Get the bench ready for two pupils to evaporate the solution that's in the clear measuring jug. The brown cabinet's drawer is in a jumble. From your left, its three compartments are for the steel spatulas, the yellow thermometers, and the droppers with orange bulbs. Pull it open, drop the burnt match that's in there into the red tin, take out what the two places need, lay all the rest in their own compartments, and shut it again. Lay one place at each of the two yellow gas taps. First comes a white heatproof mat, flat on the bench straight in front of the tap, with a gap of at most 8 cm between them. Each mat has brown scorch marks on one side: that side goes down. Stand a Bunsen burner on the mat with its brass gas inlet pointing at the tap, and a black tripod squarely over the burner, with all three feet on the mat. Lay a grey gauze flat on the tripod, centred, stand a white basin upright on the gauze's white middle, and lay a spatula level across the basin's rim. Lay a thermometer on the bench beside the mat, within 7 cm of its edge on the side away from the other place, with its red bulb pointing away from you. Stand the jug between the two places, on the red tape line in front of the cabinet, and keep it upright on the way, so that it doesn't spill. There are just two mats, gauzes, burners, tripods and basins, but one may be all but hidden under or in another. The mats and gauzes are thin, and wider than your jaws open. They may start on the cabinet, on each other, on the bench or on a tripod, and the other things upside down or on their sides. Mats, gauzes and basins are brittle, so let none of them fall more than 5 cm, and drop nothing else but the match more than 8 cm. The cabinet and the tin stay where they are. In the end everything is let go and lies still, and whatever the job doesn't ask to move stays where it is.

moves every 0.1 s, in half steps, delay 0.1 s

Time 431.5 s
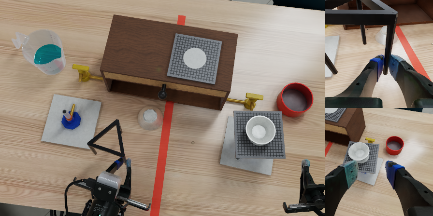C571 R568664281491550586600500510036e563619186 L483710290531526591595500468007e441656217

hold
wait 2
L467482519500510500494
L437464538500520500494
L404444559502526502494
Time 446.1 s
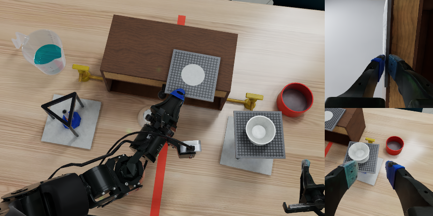C571 R568664281491550586600500510036e563619186 L513691323552500585500600500004e447660256

hold
L499496504
L498472502
L500448502
L502456500
L502480500
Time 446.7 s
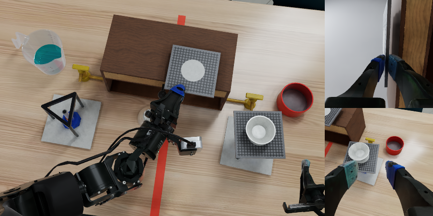C571 R568664281491550586600500510036e563619186 L514685324552500586500600500004e445659257

L500496500
hold
hold
L464492491498500500497
L431484484496500501497
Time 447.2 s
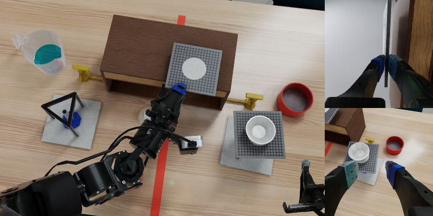C571 R568664281491550586600500510036e563619186 L512684323552499585500600500004e440658255

L395480478494500501497
L386474471492500499497
L380476470492500499497
L384482467494500499497e414440457
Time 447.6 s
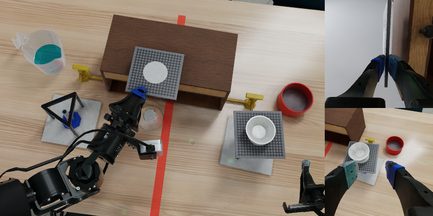C571 R568664281491550586600500510036e563619186 L488681319551506586499600494004e422650250

L382496470492500501497e429438456
L380510470492500499497
L378520472492500501497
L376534473492500503497
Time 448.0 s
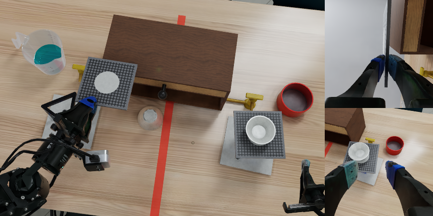C571 R568664281491550586600500510036e563619186 L464682313551510585500599488004e409639242

L379542474493498505497e498498423
L377544475493494505497
L423544484495494505497
L465540495497494505497
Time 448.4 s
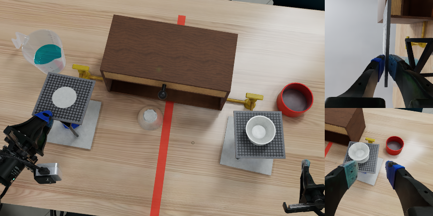C571 R568664281491550586600500510036e563619186 L442690308550516585496599483004e408638233

L498520498
L496506503e511512492
Le509510491
hold
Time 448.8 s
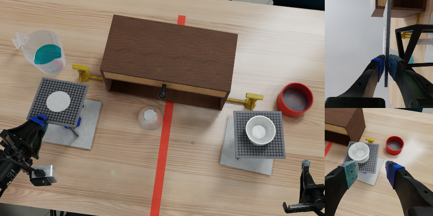C571 R568664281491550586600500510036e563619186 L442692309550515586498599484004e411640232

L499504496
L499504496
L499502496
L500502498
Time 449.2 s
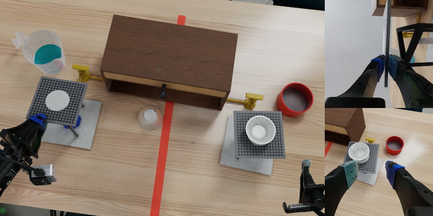C571 R568664281491550586600500510036e563619186 L442692308550515585497599484004e411641231

hold
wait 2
L502512498
L503524495
L502524498
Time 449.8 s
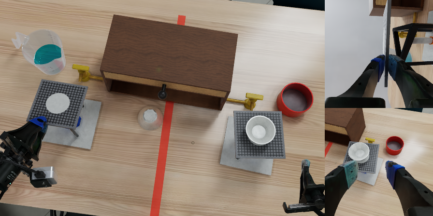C571 R568664281491550586600500510036e563619186 L442695307549516586497598483004e413642231

L502518500e529528489
L500508500502500500514e522522488
L494500503502498498506
L494500503
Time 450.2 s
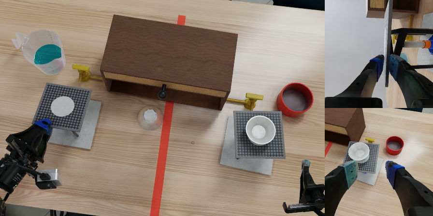C571 R568664281491550586600500510036e563619186 L443697307550516585498599483012e416646229

L496500503
L496498503
L498498502
hold
L498512500500498500513
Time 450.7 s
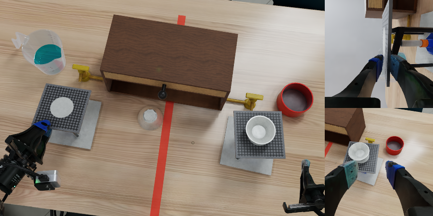C571 R568664281491550586600500510036e563619186 L443698307550516585498599483009e417647229

L498526498500500500513
L486522472500500500508
L472510448
L463492441
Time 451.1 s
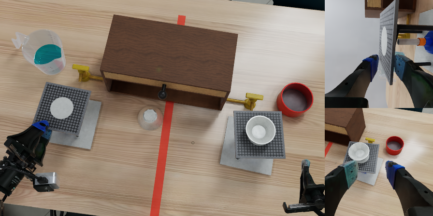C571 R568664281491550586600500510036e563619186 L440699303551514585498599485021e419648227

L469478446
L489480471
L499490492e504498487
L504496499e509504495
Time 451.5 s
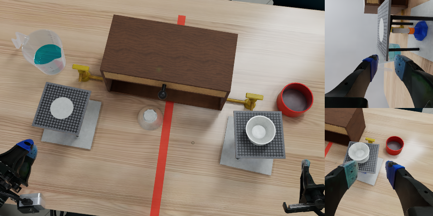C571 R568664281491550586600500510036e563619186 L435697296550516585497599484022e419646220

hold
L506502497
L504502497
L504500499
hold
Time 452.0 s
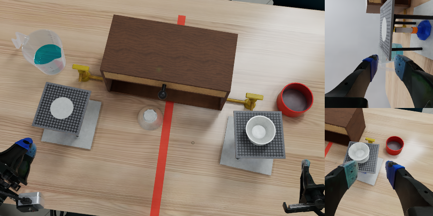C571 R568664281491550586600500510036e563619186 L436697296550515585497599484022e420646220

hold
hold
hold
R466514513500492500500
R433526526500486498500
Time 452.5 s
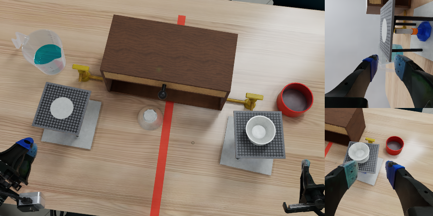C571 R566665282491551586599500511036e564621188 L436697296550515585497599484022e420646220

R397536538498476500500e526540540
R379538545500472502500e529554556
R374542546500470502500
R375544544498470502500
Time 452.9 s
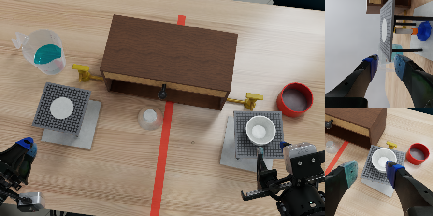C571 R543673291475550583596500529036e567630198 L436697296550515585497599484022e420646220

R379544545498472500500
R380544547500474500500
R377544545500472502505
R379546543498472502505
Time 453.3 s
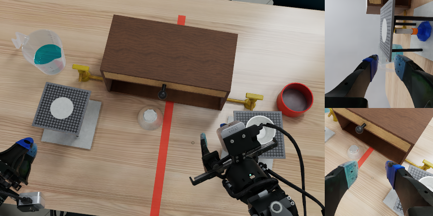C571 R519681300460550577588500547038e563646212 L436697296550515585497599484022e420646220

R398570536498476500506
R415594529498480500500
R453622513496490499505
R482636503
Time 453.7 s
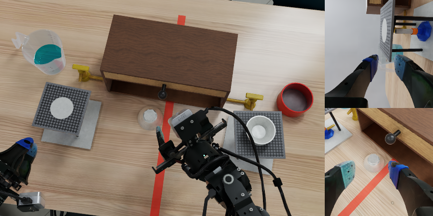C571 R501698307449549571581500558045e552656224 L436697296550515585497599484022e420646220

R491612509
R483576521
R483528521
R495510505
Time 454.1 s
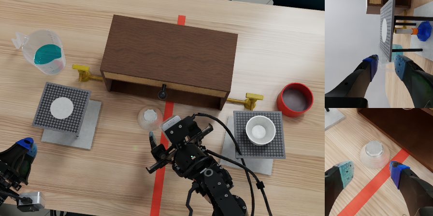C571 R499714311450550570582500558046e544659231 L436697296550515585497599484022e420646220

R501504496
R499504496
R499504496
R499504496
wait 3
R487514518
R474526538500498502500
R467522546
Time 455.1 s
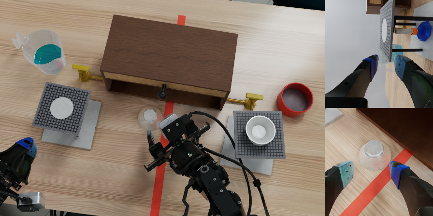C571 R496717313449551569581501559046e541659235 L436697296550515585497599484022e420646220

R476520540
R489516518500500498460
R497506505500500498460
R500500502500500500466
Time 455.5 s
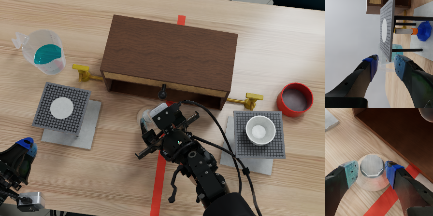C571 R493720318449550570581501559035e536659243 L436697296550515585497599484022e420646220

R500500502500500500466
R500502500500500500466
R500484502
R500468500
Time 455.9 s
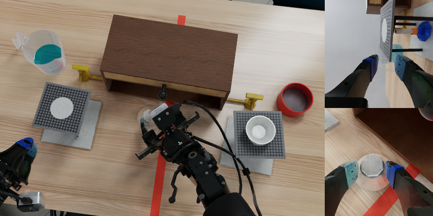C571 R493719318449551569580500560035e536659242 L436697296550515585497599484022e420646220

R500458502
R501458504
R503474506
R505488505
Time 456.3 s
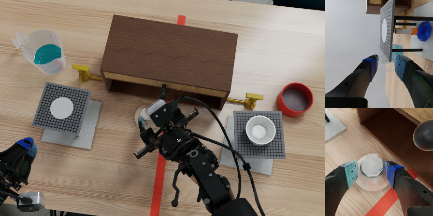C571 R492713318447550568579500561035e539659239 L436697296550515585497599484022e420646220

R505496503
R505498505
R505496505
R505496505
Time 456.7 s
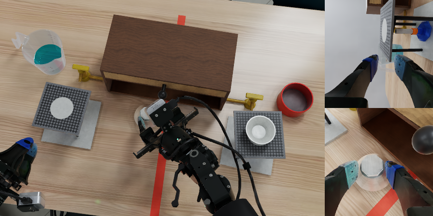C571 R492713317448551568579500561035e539659239 L436697296550515585497599484022e420646220

R505498503
R502498502
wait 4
R500468490489512508490 L511490494492502485500
R501438478478522517490 L521480491484504472500
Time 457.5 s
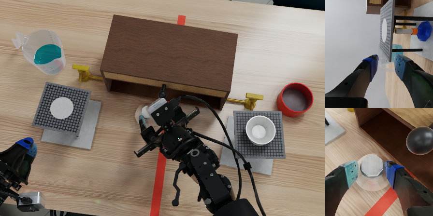C571 R494711317450553569582504557035e539660236 L437696296551515585502598482022e420645219

R495402470476528528490 L532468485478508463509
R497384466473532533490 L536462484475508457509e498484476
R496378464473534533490 L540458484475510453510e501486478
R497380466473534533490 L538456486475506453506
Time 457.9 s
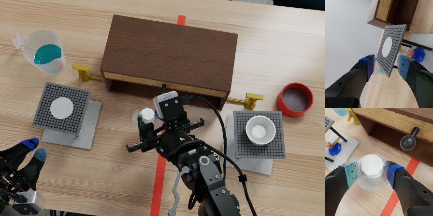C571 R494692310456559567590531532035e539660226 L444690293559513579529588463033e418642216

R496390472472530539490 L540460486473508454508
R497402480470526543490 L540458484475510453506
R503428493471518545490e495502521 L538460484475510453508
R503446504473510549490e504502528 L540462482473508454506
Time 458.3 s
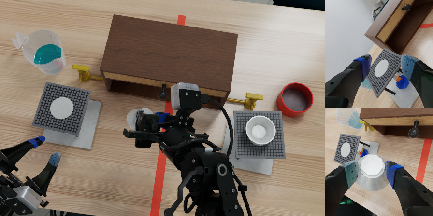C571 R493673304448561561578562504035e535661224 L451681290567507574554565446043e418640214

R513472518477504546490 L541464488473508454508
R512488524477498550490 L543468489473510454506
R512498528478496552490 L542474496473510454508
R513500530478498552490 L543480501473512454506
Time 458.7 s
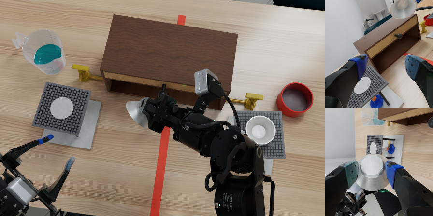C571 R495669308428548551551586492034e535661230 L459675288572498570567531432053e417639214

R510500525482498541490e511496529 L544486511473512454508
R507500519487498532490e512496524 L545490519473510456506
R505504509494498515490 L544498522471510456508
R501502504 L542504522471510454506
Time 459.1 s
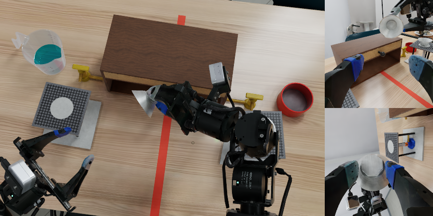C571 R497670311418535546530594482034e535661234 L469672291575486565565494424063e419644218

R496498501 L542504524471510456508
R496496501 L542504526469510456506e505526546
R496496501 L542504526471510456508e504522550
R496496501 L546508521471514458506
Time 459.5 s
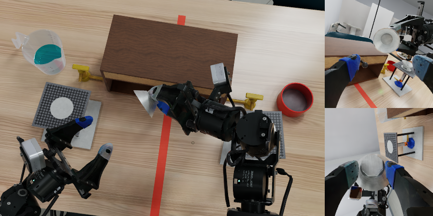C571 R497670311418535546530594482034e535661234 L477671296573475564551458425073e423650225

R496496501 L542506522471512456508
L544506524471510456506
L535508517477510469506
L526508512483510478500
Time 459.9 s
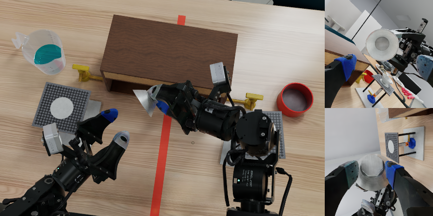C571 R497669311418534546530594483034e535661234 L486671301568465565528431433082e424653236

L511506506490506489500e493496544
L504506501
L496508501
L496506501
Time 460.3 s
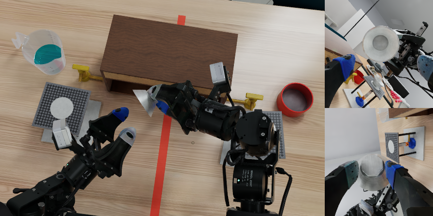C571 R497669311418534546530594483034e535661234 L488671301568464564522427435083e423653242

L496506503
L496504501
L496504503
hold
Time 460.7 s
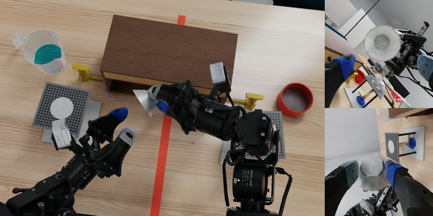C571 R497669311418534546530594483034e535661234 L488672301568464564523427435083e423653242

hold
hold
hold
L519492517
L537484533
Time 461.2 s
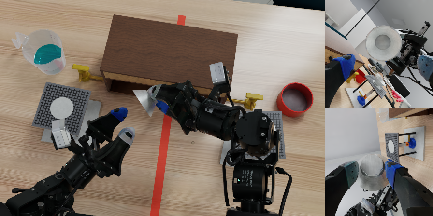C571 R497669311418534546530594483034e535661234 L488672303568465565524427436083e424653243

L540478534
L535480527
L518488513502500500460e503498522
L509492503502500500460e498496514
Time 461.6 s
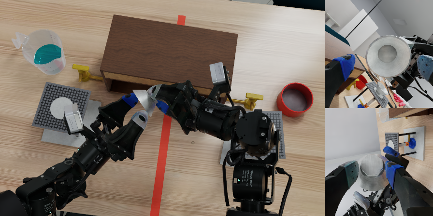C571 R497669311418534546530594483034e535661235 L494669309567464565524427436069e426655246

L504498497500500500460
L502498498500500500460
L502498498500500500460
L502498498500500500460
